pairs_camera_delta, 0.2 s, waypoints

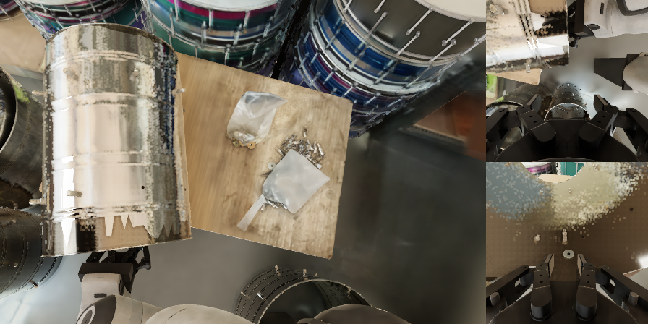R -275 176 735, -7 -59 80, 99 5 13, 39. L -411 143 457, -12 24 96, 2 97 -24, 85. Camera 834, 12 -25 -96

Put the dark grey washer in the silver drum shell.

R: position x=+20 y=+57 z=-38 rotation rx=+0.8 ry=+0.9 rz=+0.9 grip=+40
